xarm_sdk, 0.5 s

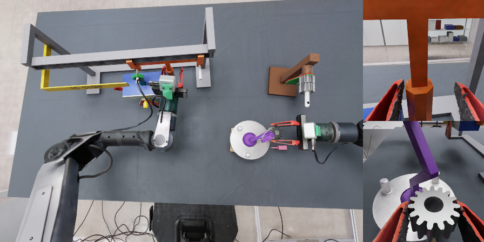R 343 -276 145, 5 96 -27, 100 -4 2, 42. L 548 52 196, 99 -13 -6, -13 -99 -3, 51. Camera 304 -8 717, 15 7 -99, -2 -100 -7
right.set_servo_cartesian([343.2, -275.7, 144.8, 175.3, -74.3, 92.1])
right.set_gripper_position(364)
left.set_servo_cartesian([548.1, 51.7, 195.7, -154.1, -86.1, -33.4])
left.set_gripper_position(436)

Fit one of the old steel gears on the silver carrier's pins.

right.set_servo_cartesian([337.7, -265.4, 134.1, 180.7, -74.1, 88.1])
right.set_gripper_position(221)
left.set_servo_cartesian([548.1, 51.6, 195.8, -154.2, -86.1, -33.3])
left.set_gripper_position(438)
